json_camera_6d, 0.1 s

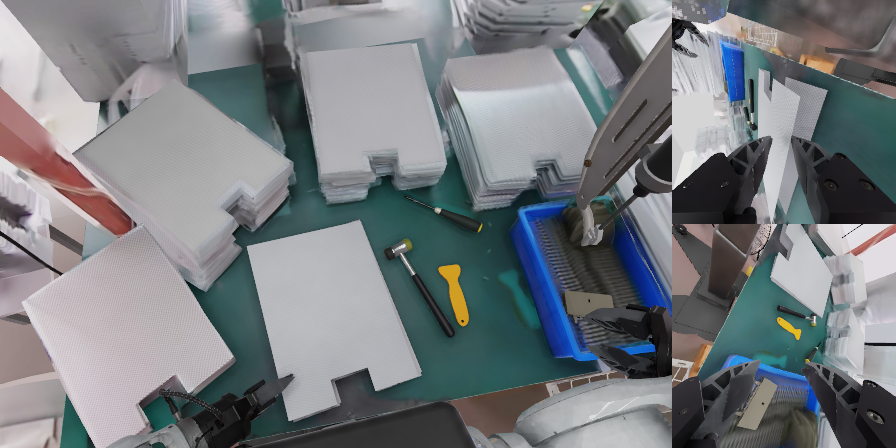R 401 168 614, -55 -6 83, -38 -87 -32, 57. L -89 274 690, 70 -25 67, -43 60 68, 23. Camera 790, 0 -41 -91
{"right": {"position": [0.401, 0.168, 0.614], "rotation": [-0.741, 0.492, -0.457, -0.381, -0.868, -0.318], "gripper": 0.057}, "left": {"position": [-0.089, 0.274, 0.690], "rotation": [0.573, 0.759, -0.309, -0.429, 0.599, 0.676], "gripper": 0.023}}

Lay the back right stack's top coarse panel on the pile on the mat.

{"right": {"position": [0.401, 0.168, 0.614], "rotation": [-0.741, 0.492, -0.457, -0.381, -0.868, -0.318], "gripper": 0.058}, "left": {"position": [-0.089, 0.275, 0.699], "rotation": [0.578, 0.748, -0.327, -0.475, 0.633, 0.610], "gripper": 0.026}}
